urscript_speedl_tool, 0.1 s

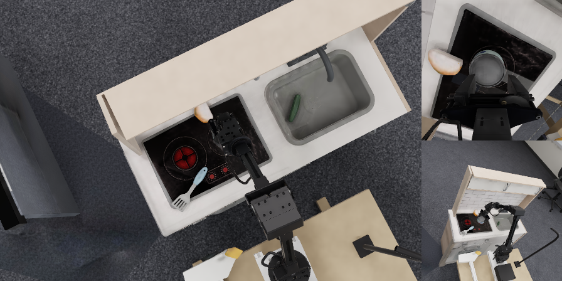R 54 1379 178, 0 100 -1, 79 0 -61, 55. Camera 1498, 1 99 12, 100 -1 0

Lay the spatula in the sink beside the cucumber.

speedl(in_tool([-0.076, 0.000, 0.001, -0.04, -0.02, -0.13]), a=5)
rq_move(0)
